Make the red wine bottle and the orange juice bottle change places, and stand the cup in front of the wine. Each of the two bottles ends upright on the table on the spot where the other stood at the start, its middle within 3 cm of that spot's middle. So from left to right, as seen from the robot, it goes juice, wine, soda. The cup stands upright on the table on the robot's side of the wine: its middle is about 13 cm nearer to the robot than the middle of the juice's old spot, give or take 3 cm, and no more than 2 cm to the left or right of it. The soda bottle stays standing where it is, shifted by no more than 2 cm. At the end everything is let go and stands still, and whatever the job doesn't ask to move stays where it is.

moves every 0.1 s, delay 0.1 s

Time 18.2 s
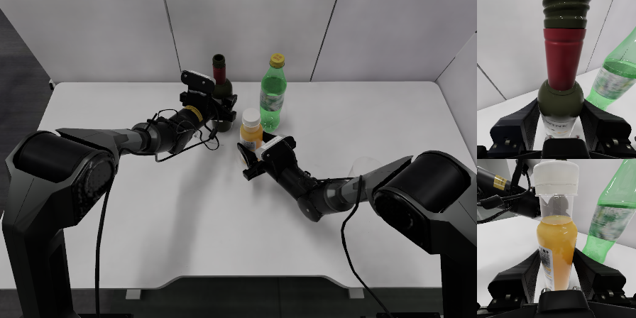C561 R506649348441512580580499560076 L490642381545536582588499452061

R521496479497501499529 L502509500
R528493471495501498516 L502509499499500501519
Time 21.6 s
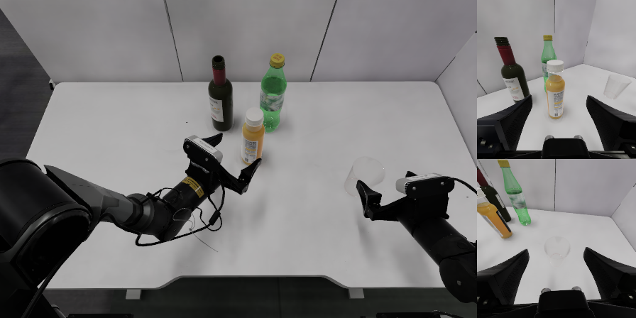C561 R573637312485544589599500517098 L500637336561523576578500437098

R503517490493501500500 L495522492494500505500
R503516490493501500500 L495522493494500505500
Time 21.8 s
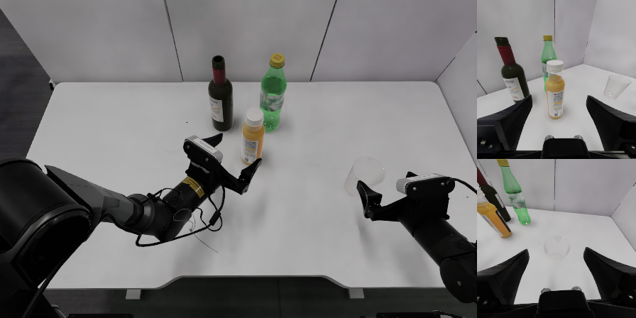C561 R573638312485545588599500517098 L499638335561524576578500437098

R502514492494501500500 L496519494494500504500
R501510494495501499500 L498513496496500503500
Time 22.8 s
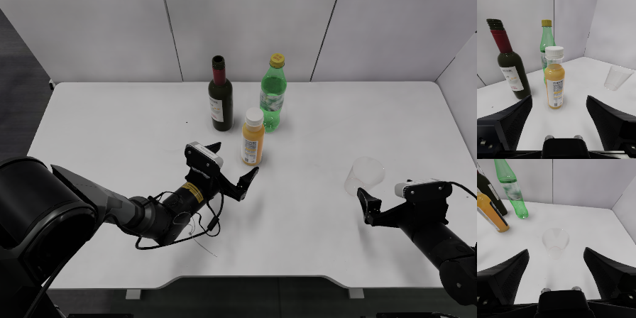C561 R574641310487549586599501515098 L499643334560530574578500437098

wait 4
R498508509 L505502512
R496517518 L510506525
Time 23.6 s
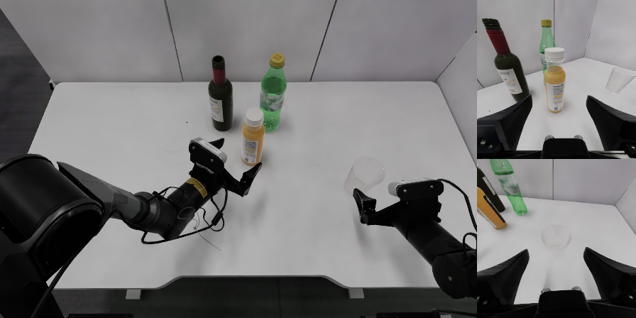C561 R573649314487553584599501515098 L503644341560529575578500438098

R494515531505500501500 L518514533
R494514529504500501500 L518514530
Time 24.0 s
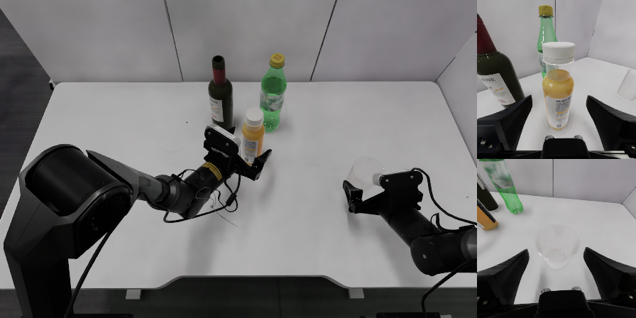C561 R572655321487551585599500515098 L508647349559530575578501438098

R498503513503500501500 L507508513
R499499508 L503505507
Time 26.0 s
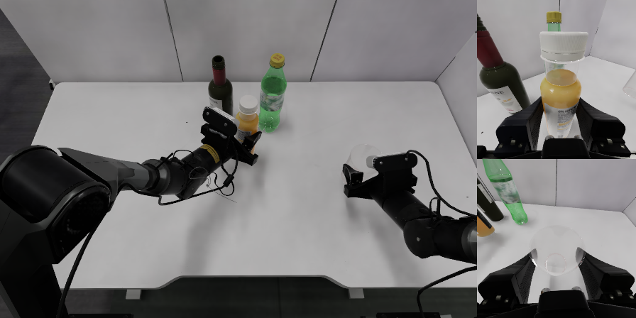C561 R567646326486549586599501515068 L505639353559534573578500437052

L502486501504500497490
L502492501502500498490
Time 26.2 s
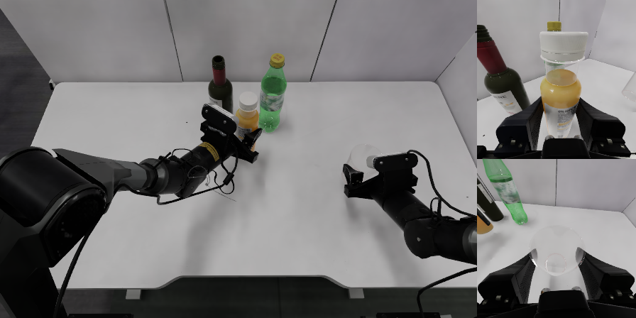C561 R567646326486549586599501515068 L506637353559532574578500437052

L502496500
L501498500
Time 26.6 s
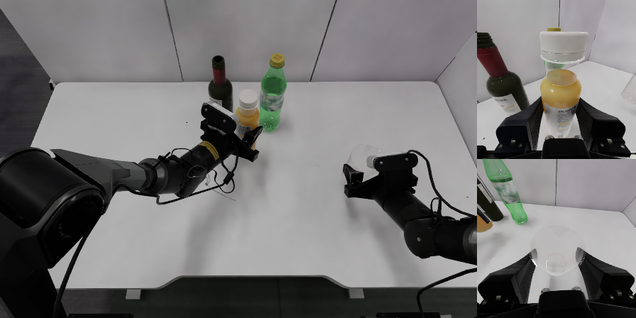C561 R567646326486549586599501515068 L506633354560527575578500437045

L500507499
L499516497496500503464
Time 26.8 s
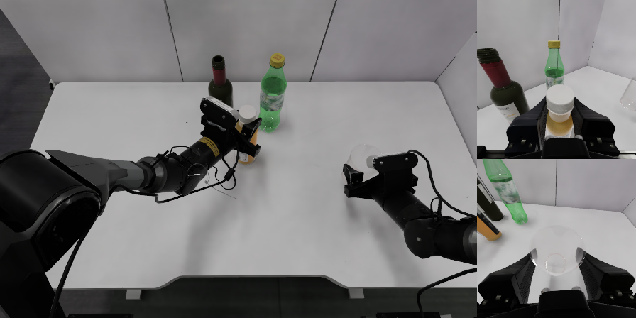C561 R567646326486549586599501515068 L506632354561526575578500437037

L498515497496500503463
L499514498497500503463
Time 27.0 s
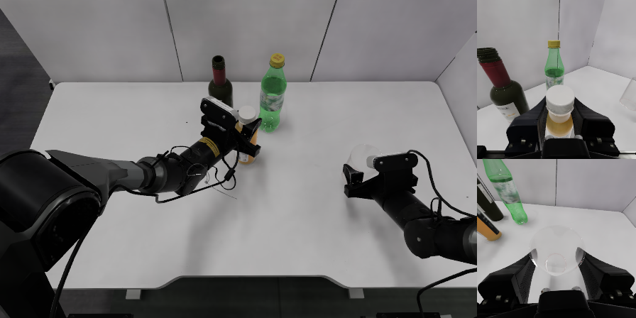C561 R567646326486549586599501515068 L506632354561526575578500437037

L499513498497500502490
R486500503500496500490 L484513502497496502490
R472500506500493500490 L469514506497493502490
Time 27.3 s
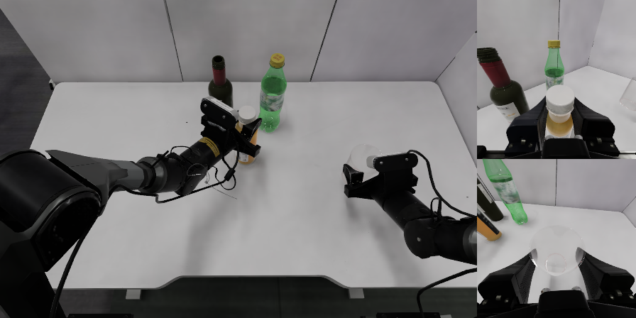C561 R566646326485549586599501516068 L506632354561526575578500437037

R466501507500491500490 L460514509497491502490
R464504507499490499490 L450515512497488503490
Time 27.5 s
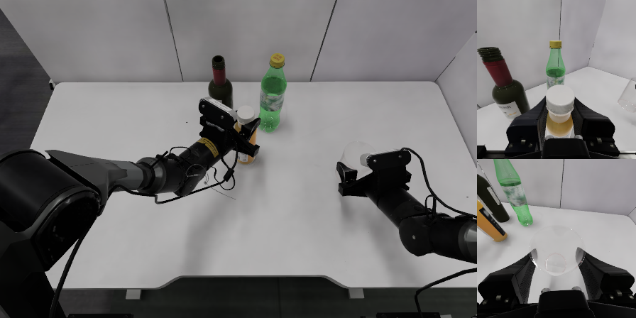C561 R560644328480548586598501522068 L504632355559525577579498439037

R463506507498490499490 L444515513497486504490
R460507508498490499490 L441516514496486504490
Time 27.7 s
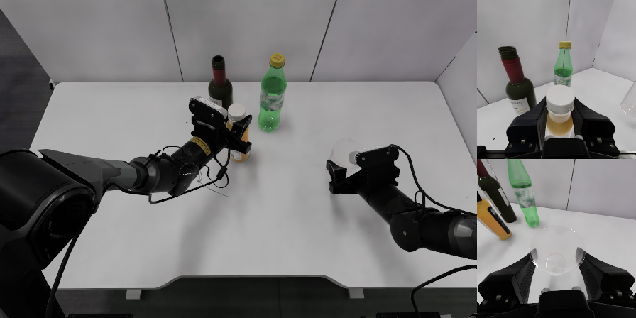C561 R553644330474548584596501529068 L496632358554524581584497445037

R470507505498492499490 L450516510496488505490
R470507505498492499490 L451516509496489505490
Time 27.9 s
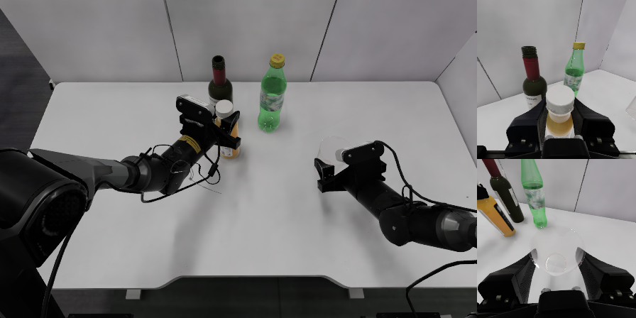C561 R548644331471548583595501532068 L490632360550524583586497449037

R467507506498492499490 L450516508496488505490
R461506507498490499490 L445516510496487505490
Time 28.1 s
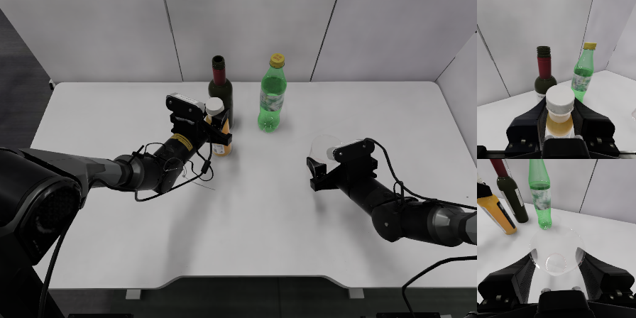C561 R544645332468548582593501536068 L485632361546524585588497453037

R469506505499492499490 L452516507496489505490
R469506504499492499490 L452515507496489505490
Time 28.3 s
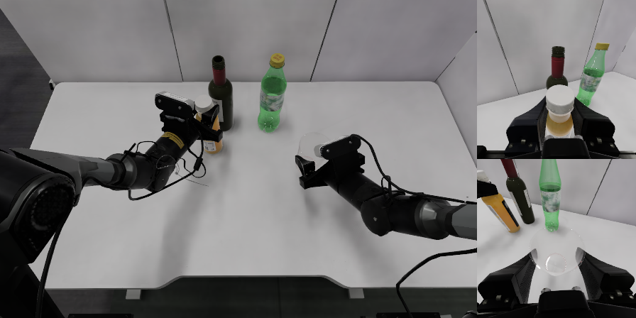C561 R537645334464548580591501541068 L477632364540524589591497460037

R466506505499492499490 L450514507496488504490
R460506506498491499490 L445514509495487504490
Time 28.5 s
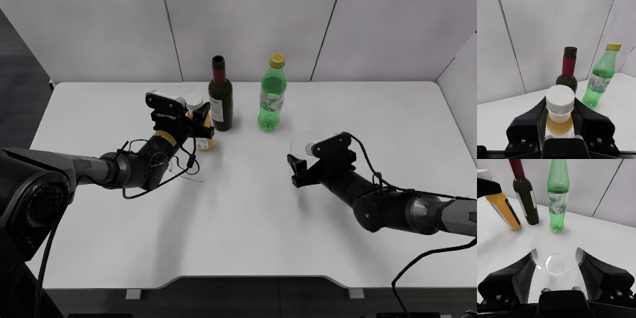C561 R533645335461548579590501544068 L473632365537524590593497463037

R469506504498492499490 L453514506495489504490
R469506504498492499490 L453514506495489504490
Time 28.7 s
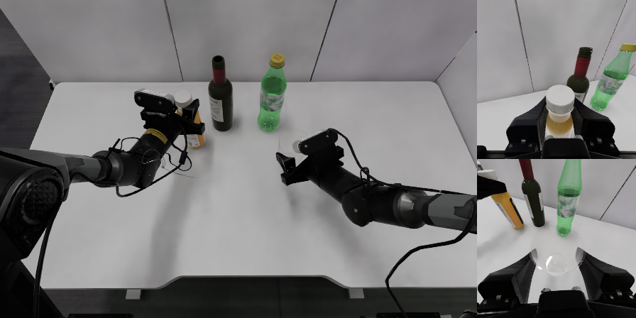C561 R527644336458548577588501548068 L466632367531524592595497469037

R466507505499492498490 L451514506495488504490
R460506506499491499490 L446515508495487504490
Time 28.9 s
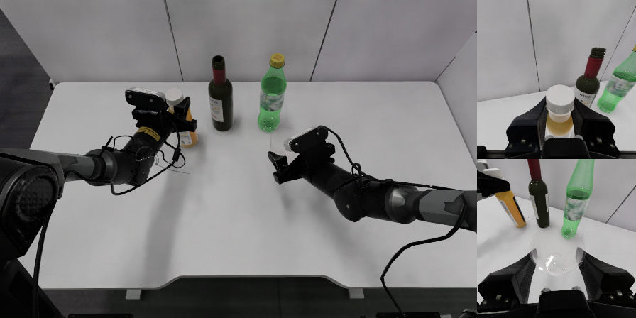C561 R522644337455548575586501551068 L461632369527525593596497473037

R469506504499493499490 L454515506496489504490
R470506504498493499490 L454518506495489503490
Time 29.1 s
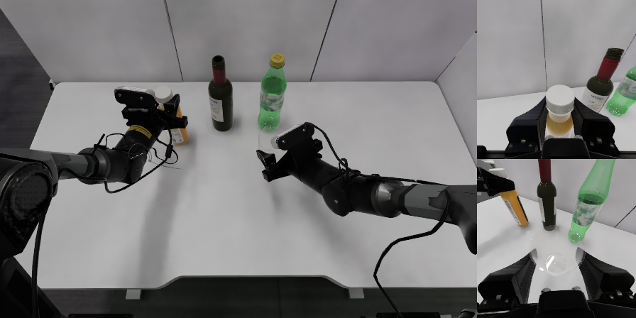C561 R515644339451548573583501556068 L453632371521524595598498479037

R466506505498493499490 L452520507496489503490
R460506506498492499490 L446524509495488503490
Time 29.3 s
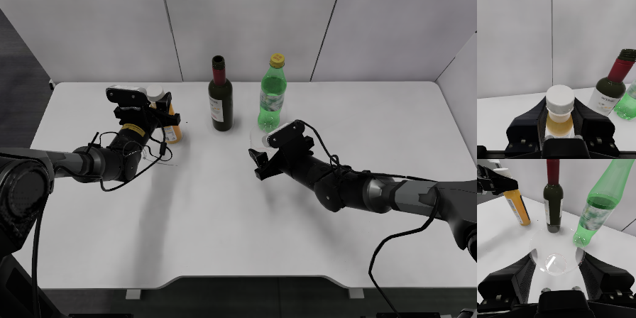C561 R509644340448548571581501559068 L448632373516523596599497484037

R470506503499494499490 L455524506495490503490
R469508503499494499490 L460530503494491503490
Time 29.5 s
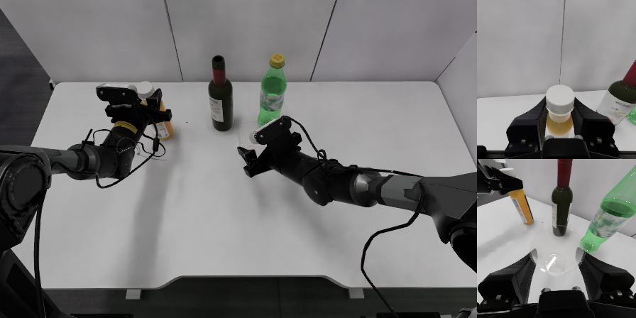C561 R505644341446548569579501561068 L443632374513522597599497488037

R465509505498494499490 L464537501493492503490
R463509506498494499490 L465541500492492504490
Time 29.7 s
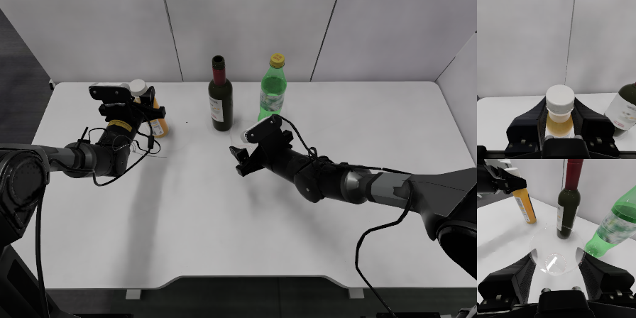C561 R498644343443548567577501564068 L439631376510519598600497491037

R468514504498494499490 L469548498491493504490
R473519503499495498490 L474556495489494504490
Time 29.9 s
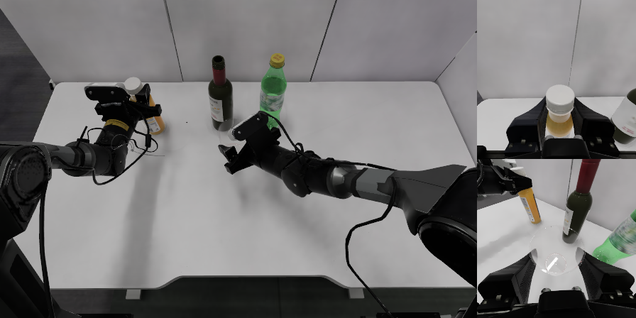C561 R493645344441548565575501566068 L437631378508515599600497493037

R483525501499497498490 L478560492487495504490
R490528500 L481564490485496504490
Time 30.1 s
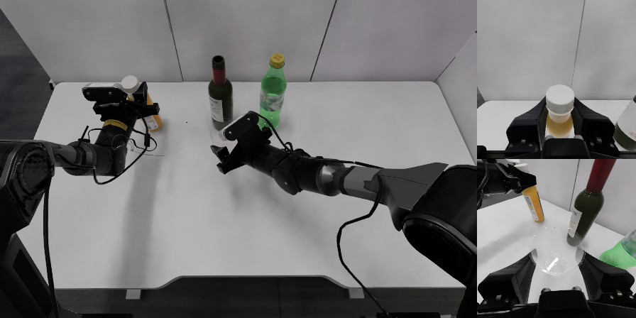C561 R490649344441549564574501568068 L436631379507511599600497494037

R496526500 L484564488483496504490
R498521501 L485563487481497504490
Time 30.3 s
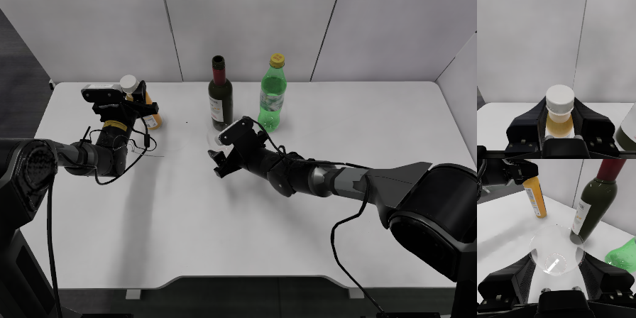C561 R489653344441551563573501568068 L435631379506509599600497494037

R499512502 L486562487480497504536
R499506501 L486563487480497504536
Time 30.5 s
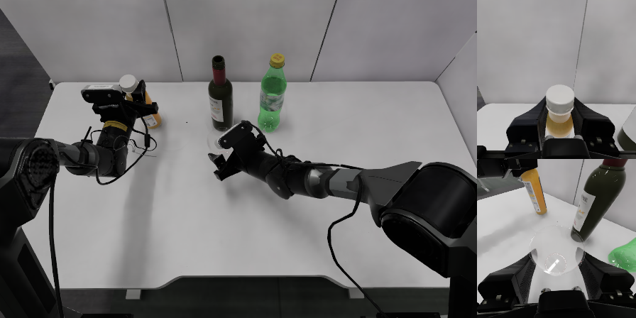C561 R489655344441550563573501568068 L434634379506512599600497495052

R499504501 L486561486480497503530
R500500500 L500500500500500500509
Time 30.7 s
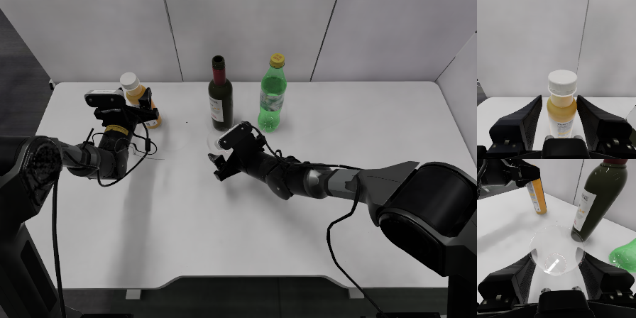C561 R489654344441550563573501568068 L434643377505522597600498495071

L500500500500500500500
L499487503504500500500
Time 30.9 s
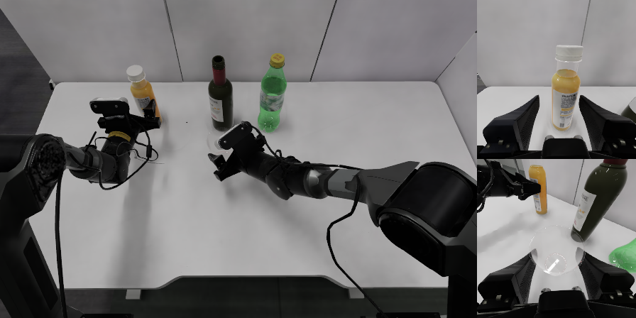C561 R489654344441550563573501568068 L434644377505523597600498495072

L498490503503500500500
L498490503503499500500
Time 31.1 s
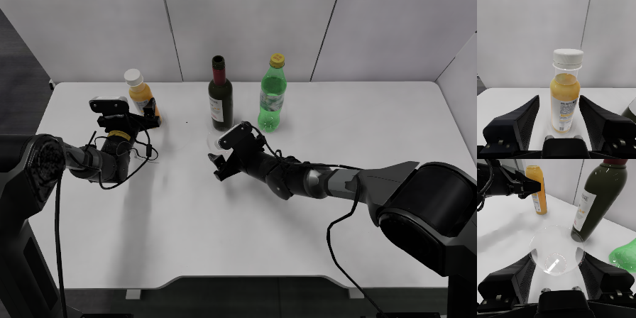C561 R489654344441550563573501568068 L434644377505523597600498495072

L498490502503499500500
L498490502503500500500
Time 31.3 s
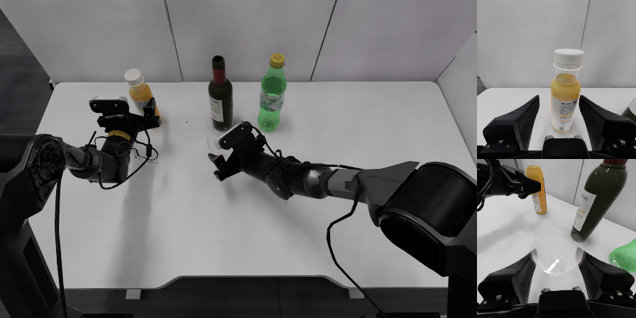C561 R489654344441550563573501568068 L434644377505523597600498495072

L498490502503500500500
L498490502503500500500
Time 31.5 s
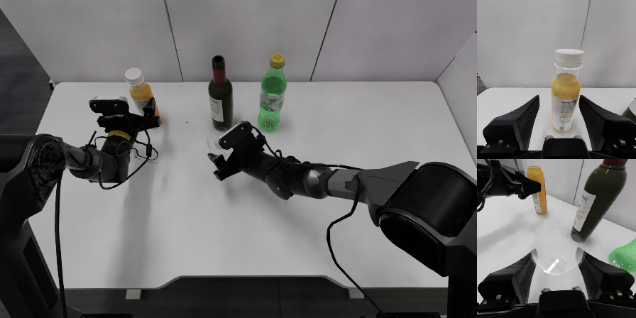C561 R489654344441550563573501568068 L434644377505522597600498495072

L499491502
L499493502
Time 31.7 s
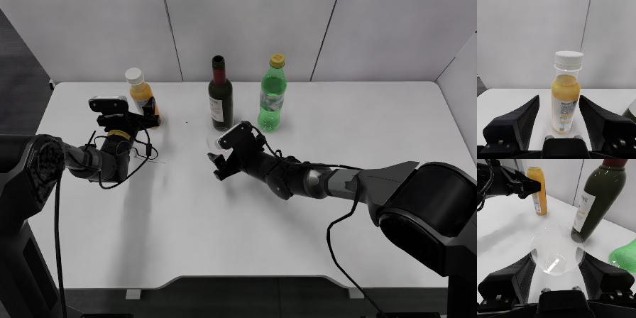C561 R489654344441550563573501568068 L434643377505522598600498495072

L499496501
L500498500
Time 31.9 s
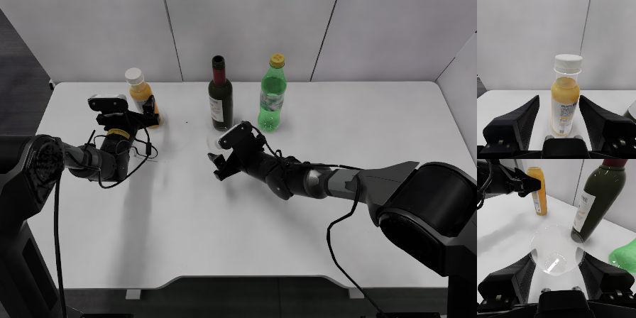C561 R489654344441550563573501568068 L434642378505521598600498495072

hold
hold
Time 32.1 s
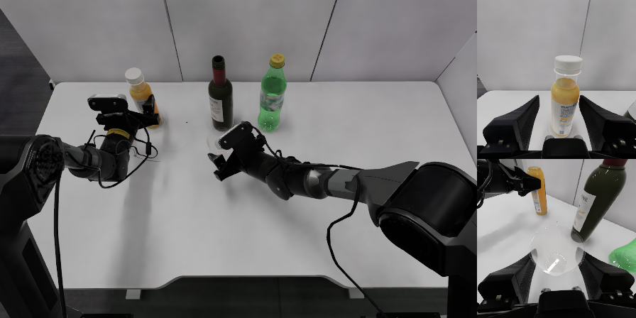C561 R489654344441550563573501568068 L434641378505520598600498495072

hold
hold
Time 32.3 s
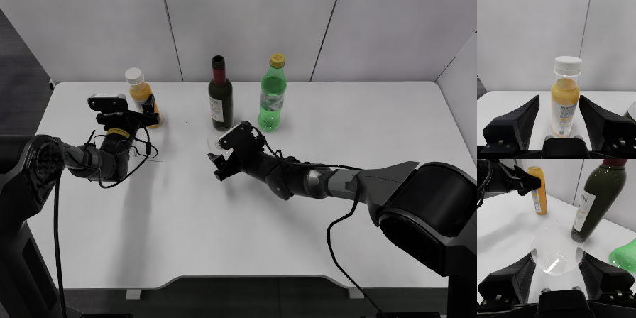C561 R489654344441550563573501568068 L434641378505520598600498495072

R500503500 L503511508496500501527
R500505500 L506522516493501502527
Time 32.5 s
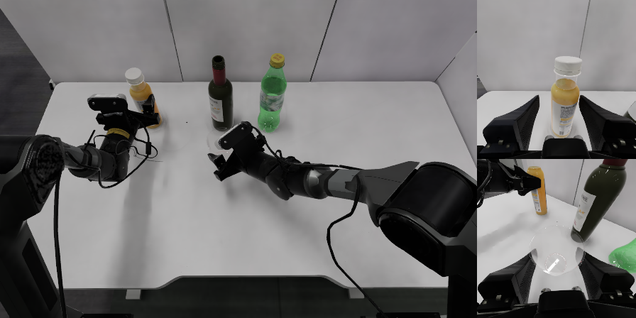C561 R489654344441550563573501568068 L434641379505520598600498495090

R500507500 L508528518490502503514
R500508500 L509532514489502503500
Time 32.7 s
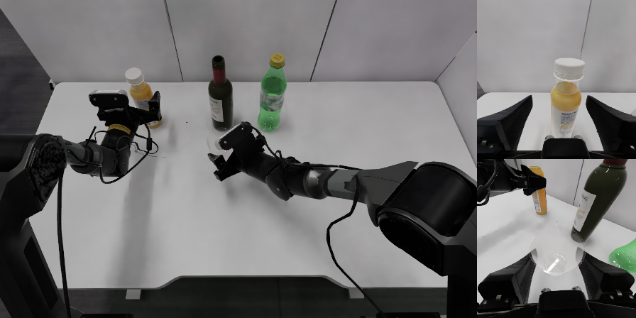C561 R489655344441550563573501568068 L434643382505522597600498495098

R500506500 L508525507491501502500
R500503500 L506518502494501502500
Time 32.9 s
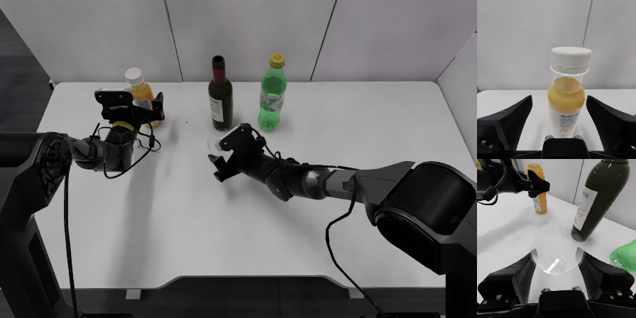C561 R489656344441550563573501568068 L435647384506527596600499494098

R500502500499500500522 L504513500496501501460
R500501500499500500522 L502511499497500501460
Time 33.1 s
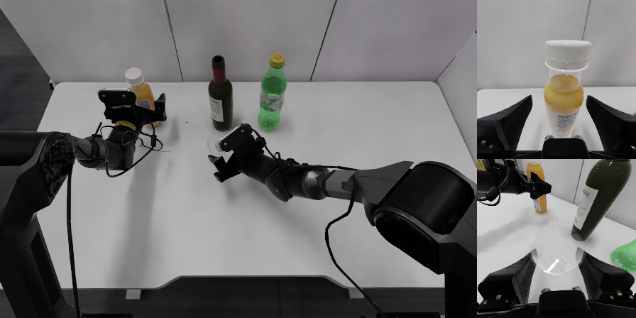C561 R489656344441550563573501568075 L436647384506527596600499494084

R500502500499500500514 L502510499497500501460
L502510499497500501460
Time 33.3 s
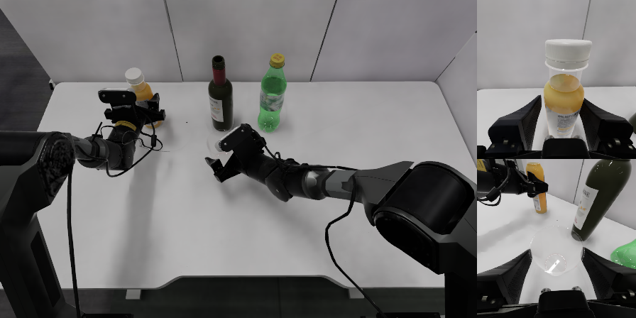C561 R489656344441550563573501568089 L436647384506527596600500493053

L501510498497500501460
L500509498497500500460
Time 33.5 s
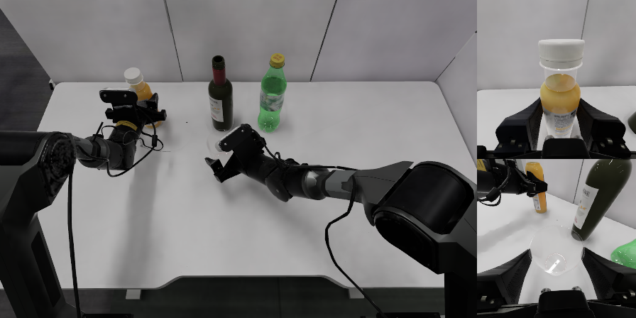C561 R489657344441550563573501568089 L437647384506527596600500493053

L500508498497500500460
R509492491500500499510 L499502497
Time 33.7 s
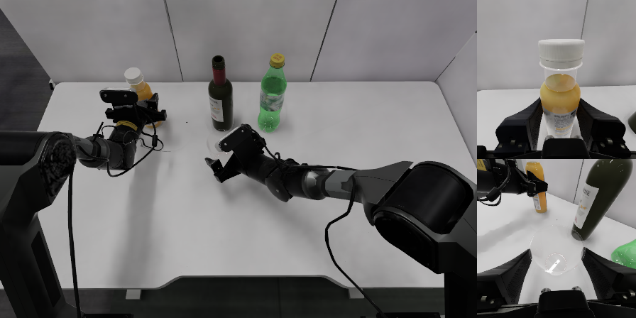C561 R489657343441550563573501568091 L437647384506527596600501493053

R517484482500500499510 L498496495
R524477475500500499505 L496492491
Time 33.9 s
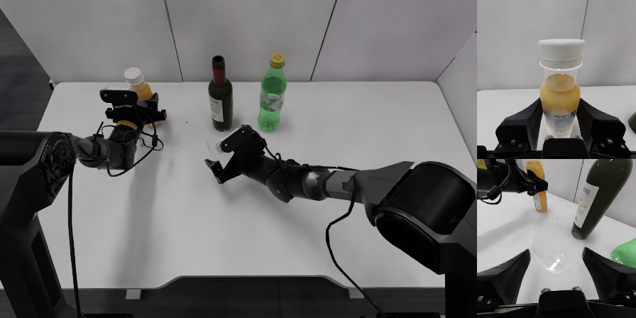C561 R493655340441552562573501568098 L437647384506529596600501493053

R525472475 L495490488
R522473478 L495488488
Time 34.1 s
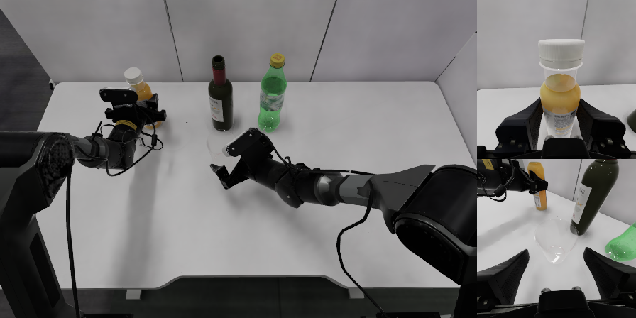C561 R496651336442552562573501568098 L436647382506531595600501493053

R518478482 L495486490
R515482486 L496486494
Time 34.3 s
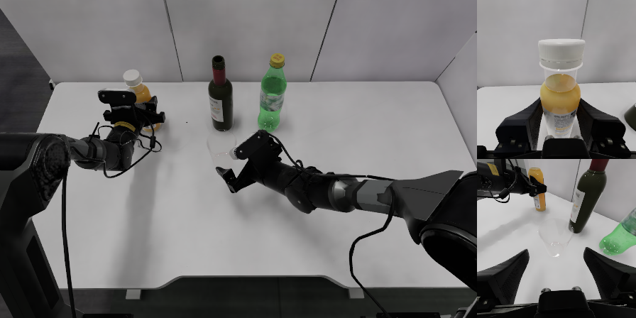C561 R499649333441552562573501568098 L436647381506532594600501493053

R512484488 L497486497503500499490
R510486490 L498486499504500499490
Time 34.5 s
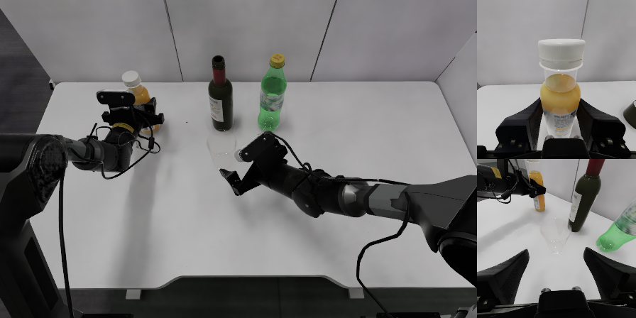C561 R501647331441552562573501568098 L436647380506533594600500493053

R509487492 L498486499504500500490
R508489493 L498486499504500500490
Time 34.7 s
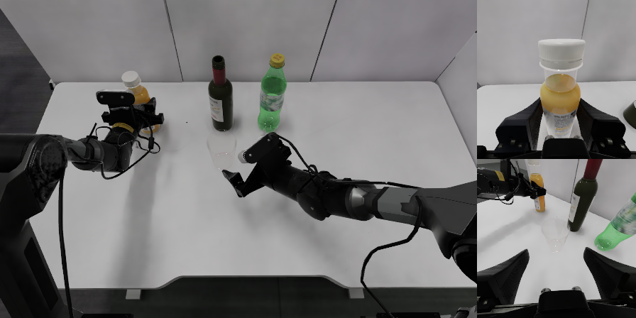C561 R502645330441551563573501568098 L435647380506533594600500493053

R508490493 L498486499504500500490
R507491493 L499487500504500500490
